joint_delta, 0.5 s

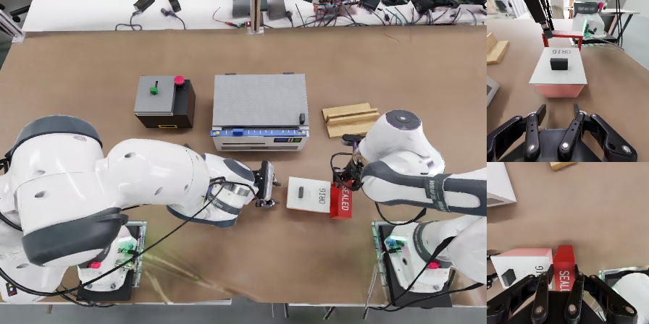R joints 28 -20 22 -168 26 142 35, 179 -295 107, -20 3 -98, -15 -99 0, 44. L joints -72 31 1 -122 -131 155 151, 170 -69 27, -9 -70 -70, -99 13 0, 60. Camera -14 35 938, 32 2 -95, 0 -100 -2

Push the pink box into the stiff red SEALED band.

R505536498510505522496460 L500500500500500500500499
